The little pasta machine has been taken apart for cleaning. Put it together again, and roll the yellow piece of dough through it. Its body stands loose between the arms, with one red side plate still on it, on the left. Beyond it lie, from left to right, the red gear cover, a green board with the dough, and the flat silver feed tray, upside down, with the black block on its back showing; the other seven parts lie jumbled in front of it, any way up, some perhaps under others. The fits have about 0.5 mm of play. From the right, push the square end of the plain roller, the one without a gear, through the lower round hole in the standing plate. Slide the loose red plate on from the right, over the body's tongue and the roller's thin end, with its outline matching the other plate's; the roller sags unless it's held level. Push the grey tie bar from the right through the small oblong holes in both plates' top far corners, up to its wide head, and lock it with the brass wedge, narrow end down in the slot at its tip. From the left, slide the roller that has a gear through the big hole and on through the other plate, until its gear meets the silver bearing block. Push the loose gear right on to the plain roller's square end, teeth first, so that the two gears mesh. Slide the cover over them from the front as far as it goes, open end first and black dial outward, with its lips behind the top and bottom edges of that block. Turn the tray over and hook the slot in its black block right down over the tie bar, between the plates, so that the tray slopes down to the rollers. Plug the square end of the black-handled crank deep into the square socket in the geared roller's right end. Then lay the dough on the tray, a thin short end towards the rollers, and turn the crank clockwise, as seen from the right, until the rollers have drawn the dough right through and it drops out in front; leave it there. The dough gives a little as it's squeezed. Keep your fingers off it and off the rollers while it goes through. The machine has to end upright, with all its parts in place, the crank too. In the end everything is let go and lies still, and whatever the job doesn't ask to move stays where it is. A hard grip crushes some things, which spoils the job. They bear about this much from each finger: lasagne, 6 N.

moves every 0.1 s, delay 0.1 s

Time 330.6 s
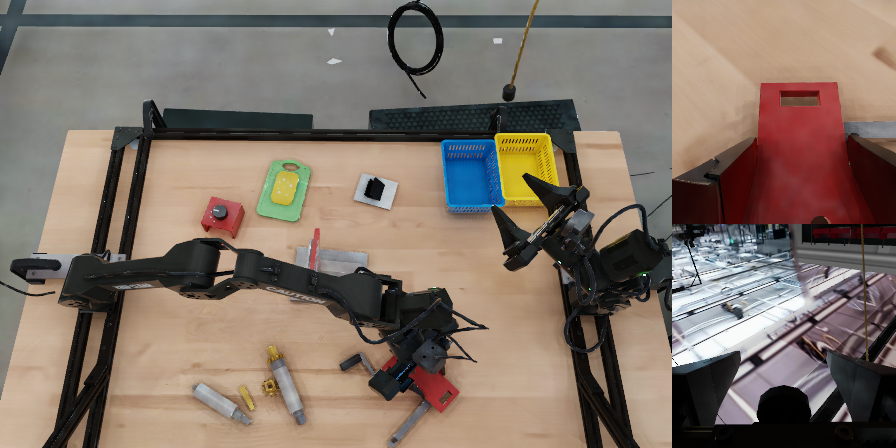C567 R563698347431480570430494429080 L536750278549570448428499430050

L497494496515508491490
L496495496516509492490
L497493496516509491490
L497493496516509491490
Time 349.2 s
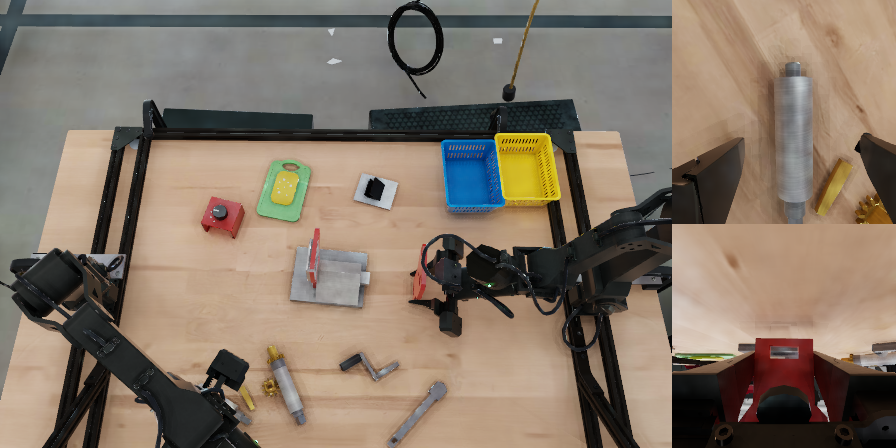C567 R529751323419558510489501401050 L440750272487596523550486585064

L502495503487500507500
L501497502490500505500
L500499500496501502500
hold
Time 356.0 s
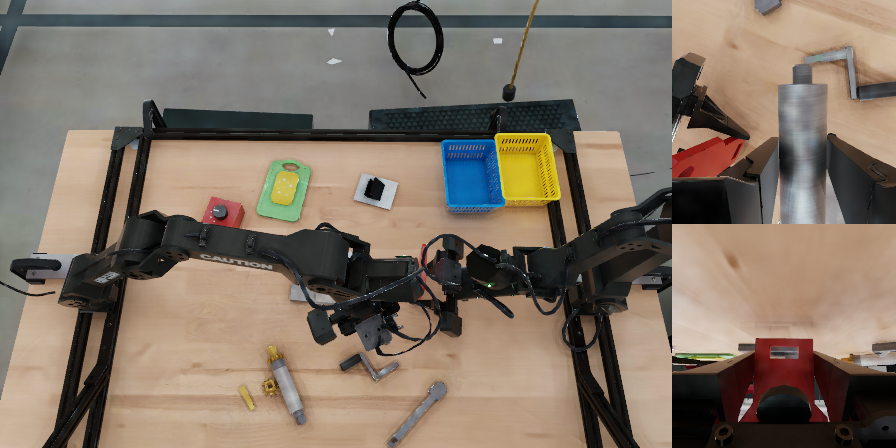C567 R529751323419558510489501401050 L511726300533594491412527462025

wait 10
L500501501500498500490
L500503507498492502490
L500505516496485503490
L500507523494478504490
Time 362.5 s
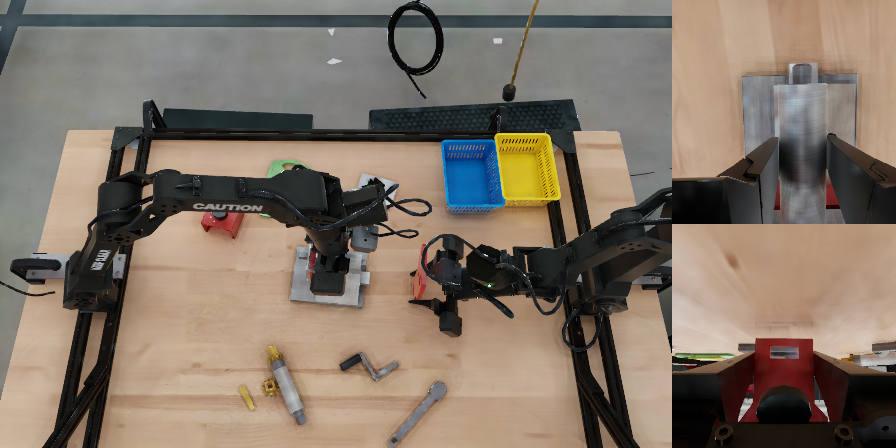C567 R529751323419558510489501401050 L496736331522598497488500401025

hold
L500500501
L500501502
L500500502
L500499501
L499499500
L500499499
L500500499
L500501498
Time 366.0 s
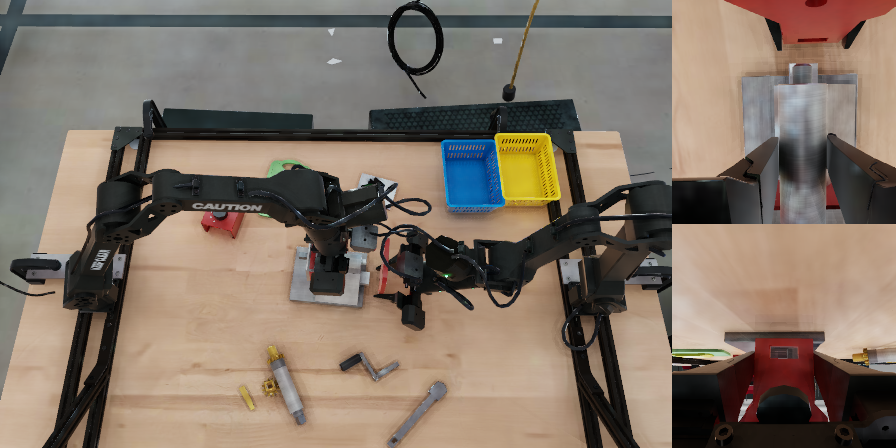C567 R511751326419558508490500401050 L496736331522597497488499401025

R498501501
hold
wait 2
L500501500500499501490
L500501501500498501490
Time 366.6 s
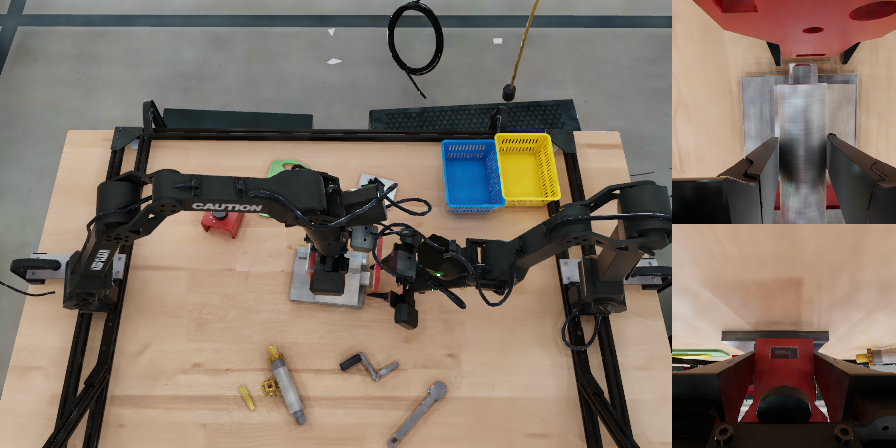C567 R510751326419558509489500401050 L496736331522597497488500401025

hold
hold
hold
hold
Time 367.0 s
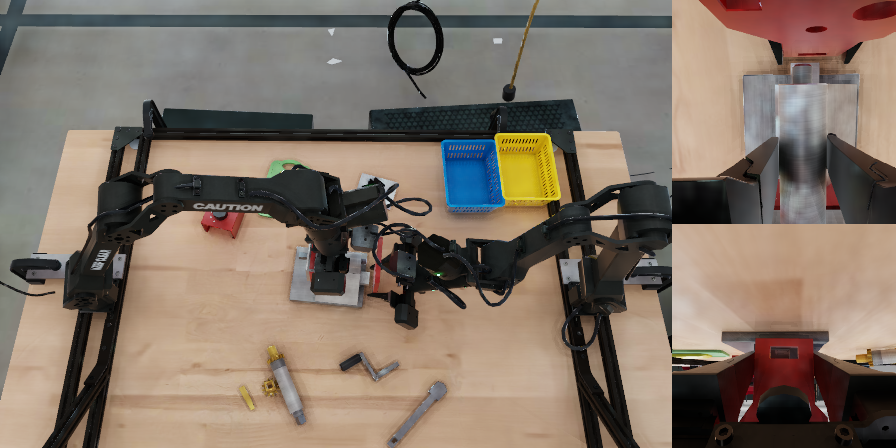C567 R510751326419558509490500401050 L496736331522598497490500401025

hold
R499499502
R500500502
R499499503
R500499503
R499499503
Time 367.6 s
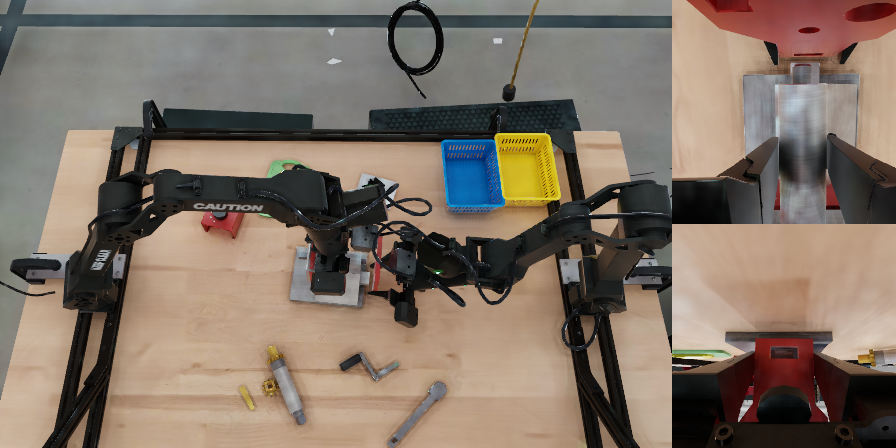C567 R510751327419558509489500401050 L496736331522598497490500401025

R499499503
R498499502
R497499501
R496499500
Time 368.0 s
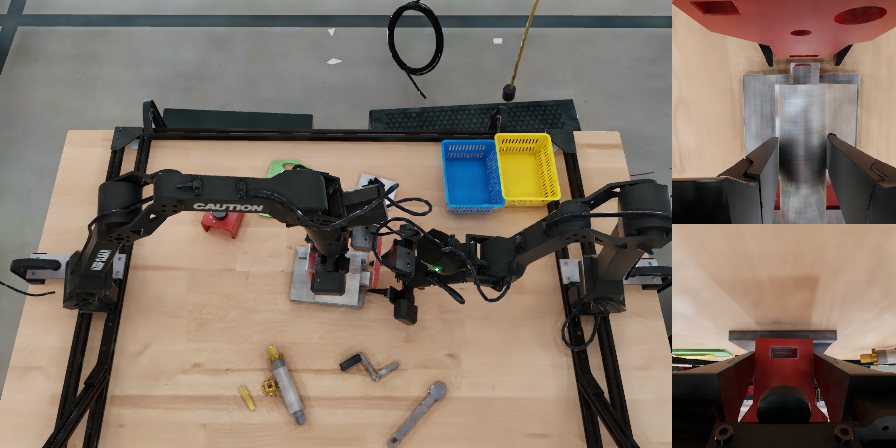C567 R509751328419558509489500401050 L496736331522598497490500401025

R496500499
R496500500
R497499501
R497499501
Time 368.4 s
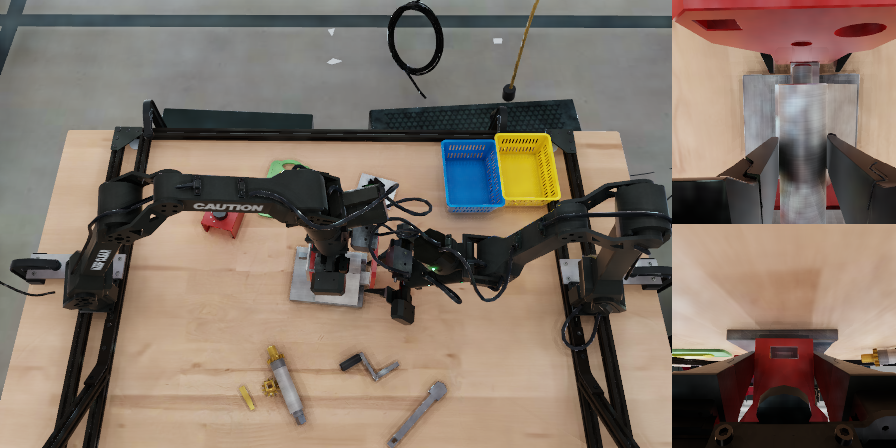C567 R508751328419558509489500401050 L496736331522598497490500401025

R497500500
R497499500
R496499500
R496499501
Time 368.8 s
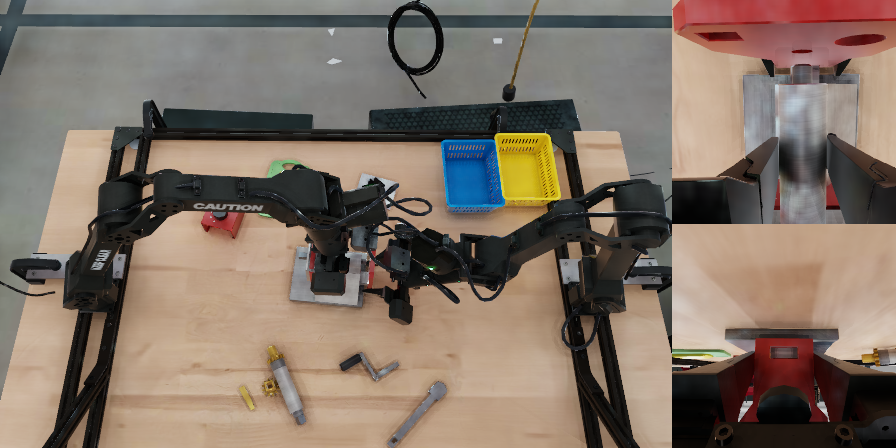C567 R507751328419559508490500401050 L496736331521598497490500401025

R496499501
R496499500
R497499500
R497499500
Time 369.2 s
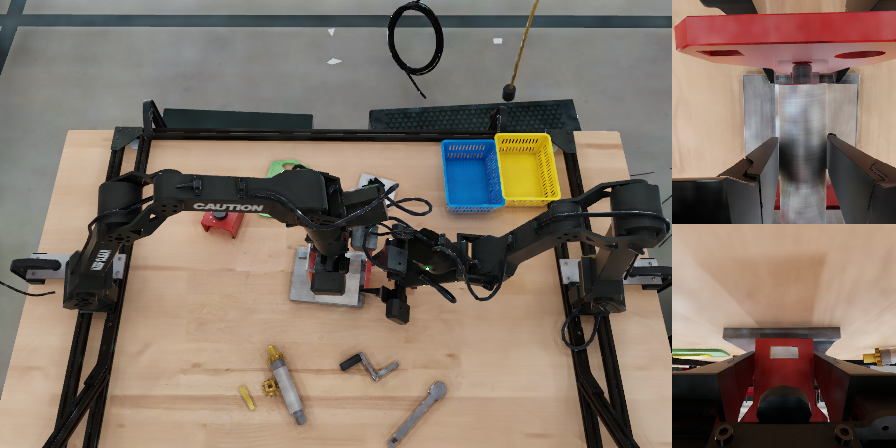C567 R506751328419559508490500401050 L496736331521598497490500401025

R496498501
R496499501
R495498500
R500500500
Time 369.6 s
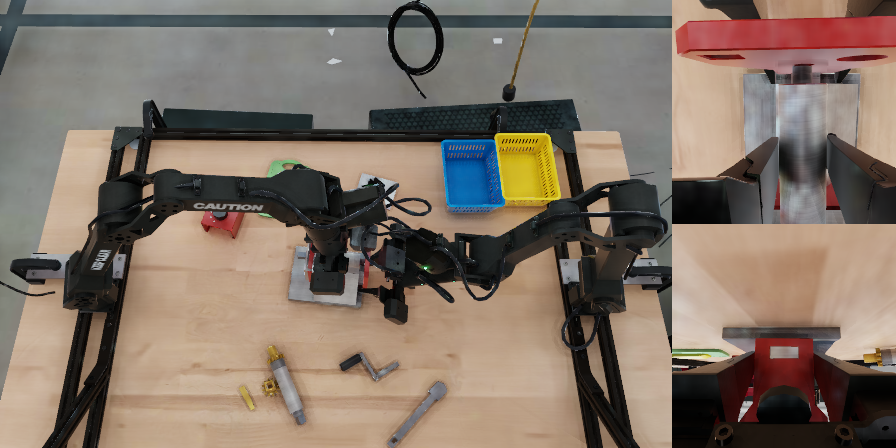C567 R505751328419559508490500401050 L496736331520598498490500401025

R500500500
hold
hold
hold
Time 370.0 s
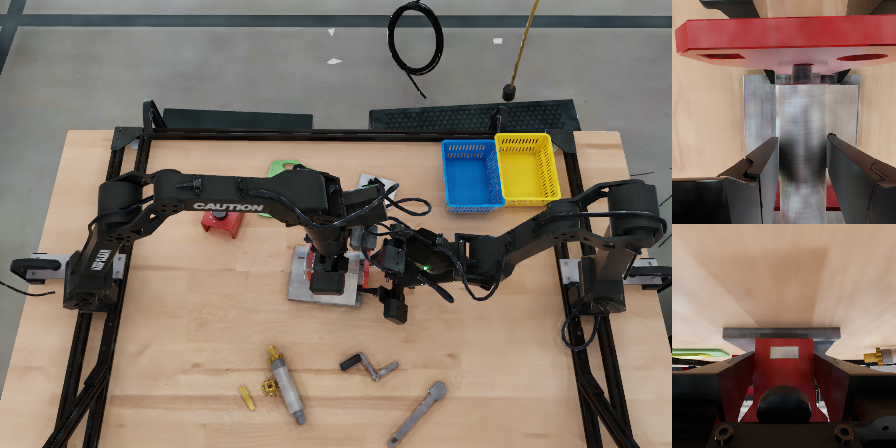C567 R505751328419558508490500401050 L496736331520598498490500401025

R499498501
R499497501
R499497501
R499497500
R499497499
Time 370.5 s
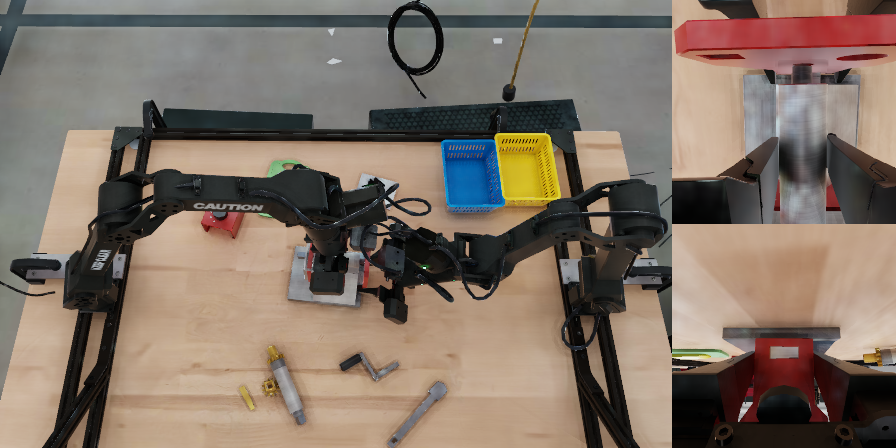C567 R505751328420559508490500400050 L496736331520598498490500401025

R499498498
R499499498
R499500499
R499500500
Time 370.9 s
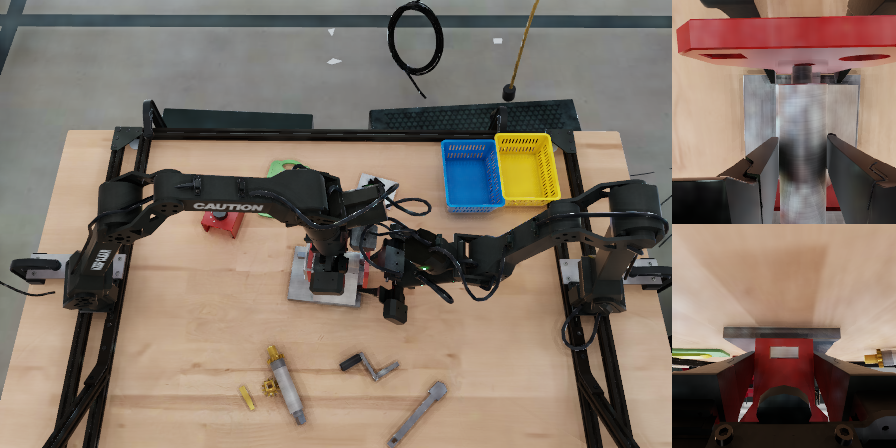C567 R505751328420559509489501401050 L496736331520598498490500401025

R500501500
R499500501
R500501501
R500499502
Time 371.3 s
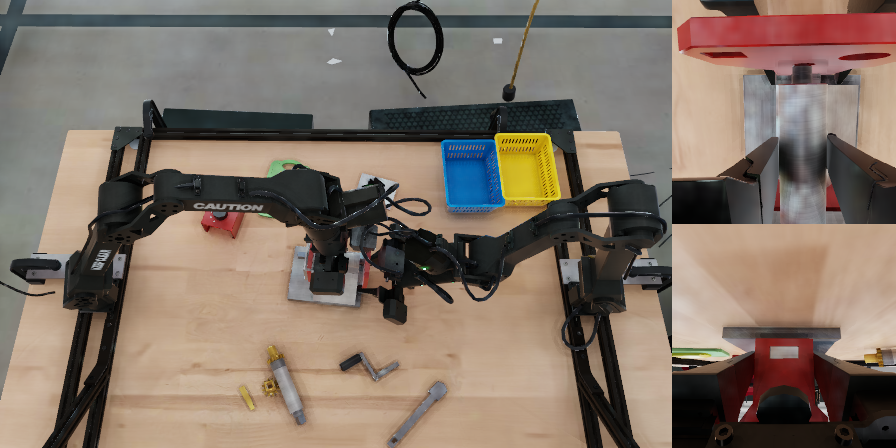C567 R505751328419559509490500401050 L496736331520598498490500401025

R500498502
R499498500
R499498499
R499498499
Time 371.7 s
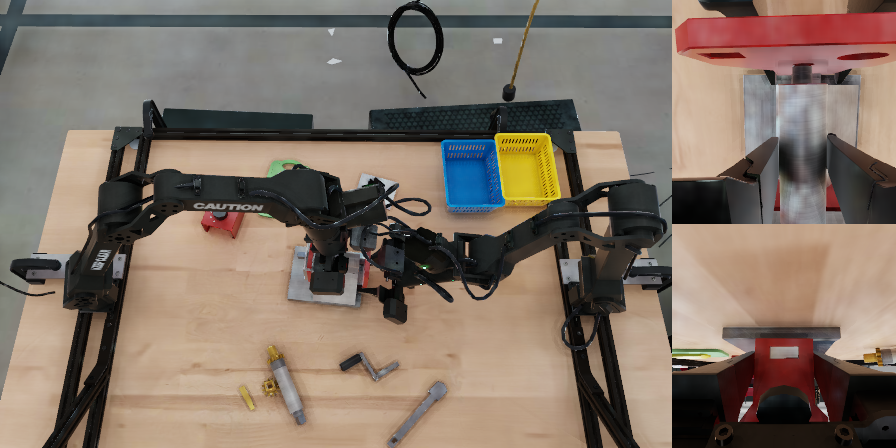C567 R505751328419559508490500401050 L496736331520598498490500401025

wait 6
R500499502
R500499503
R500498502
R500498500
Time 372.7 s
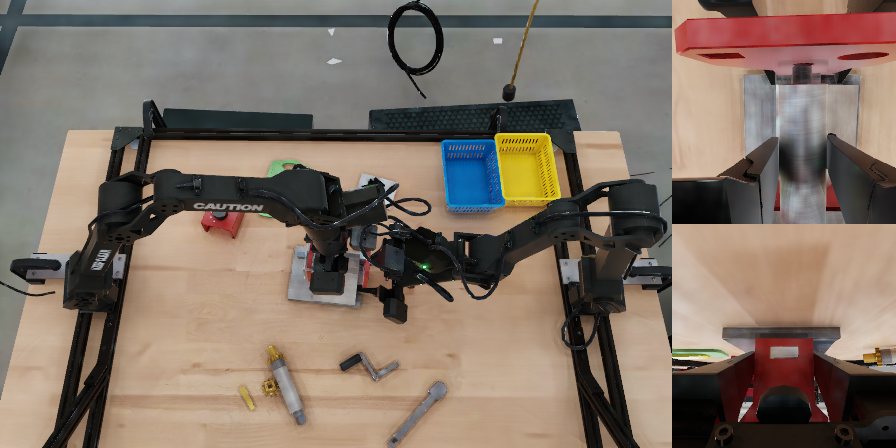C567 R505751328420559508490500400050 L496736331520598498490500401025

R500498500
R500498498
R500499497
R500499497
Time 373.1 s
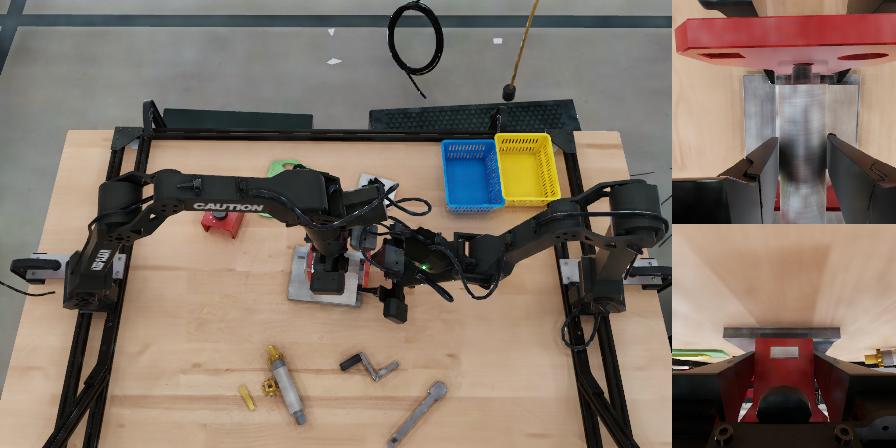C567 R505751328420560509490500401050 L496736331521598498490500401025

R499500498
R499501498
R500502499
R500503500
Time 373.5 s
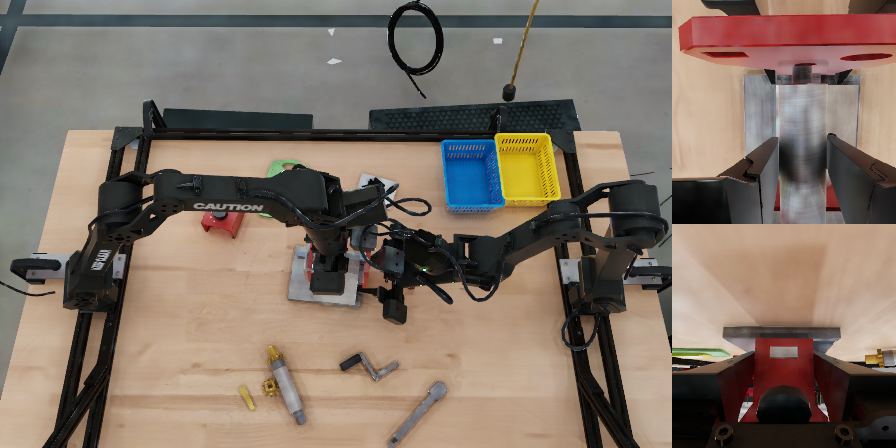C567 R505751328420559509489501401050 L496736331520598498490500401025

R500503501
R501503502
R501502502
R501501502
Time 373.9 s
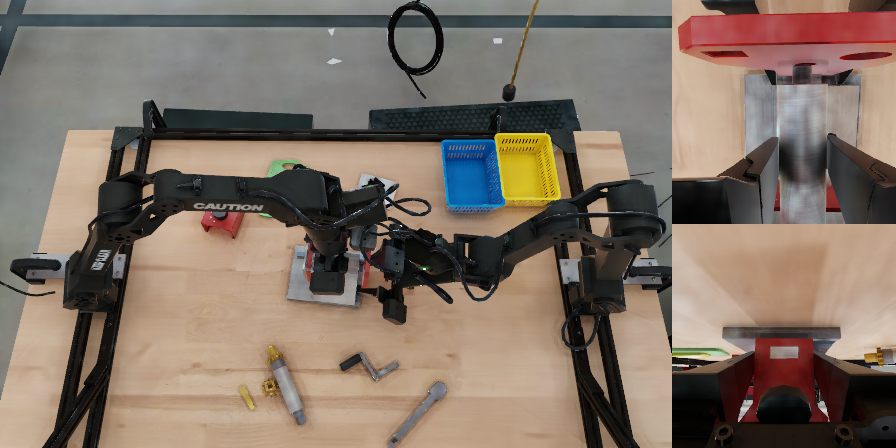C567 R505751328419558509490500401050 L495737331520598498490500401025

R501500502
R501499502
R501500500
R500500499
